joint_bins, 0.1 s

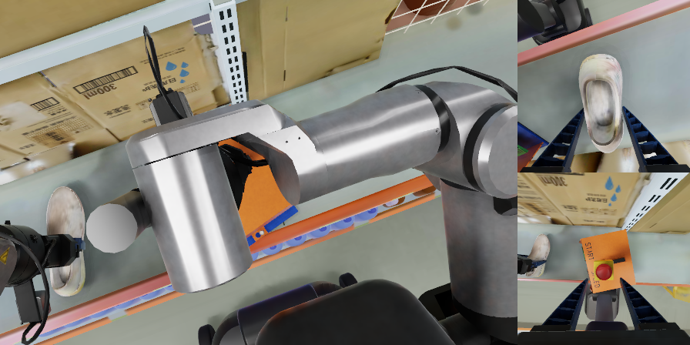R joints -127 -35 66 -89 -104 100 -7, 326 48 265, 26 1 -97, 9 -100 1, 59. L joints -91 97 -95 -110 -77 -66 74, 333 365 36, 1 -3 -100, 23 97 -2, 64. Camera 205 11 846, 18 -6 -98, -33 -94 0

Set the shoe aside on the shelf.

128 128 128 128 128 128 128 150 126 127 130 125 128 127 149 59
